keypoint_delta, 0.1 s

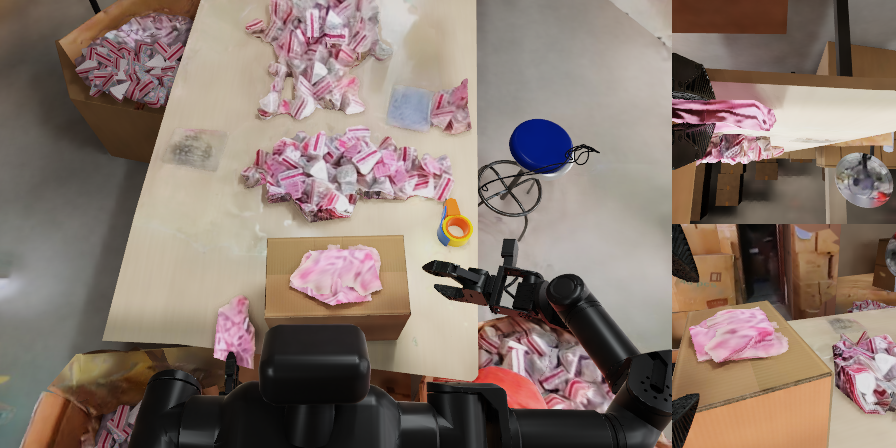R 217 1145 402, -82 47 33, 43 88 -18, 94. L -293 1509 282, -8 21 97, -2 -98 21, 12. Camera 1547, 1 90 43, 100 -1 0

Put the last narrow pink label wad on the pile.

R500500500498496501502504499 L497470502503489499503466508
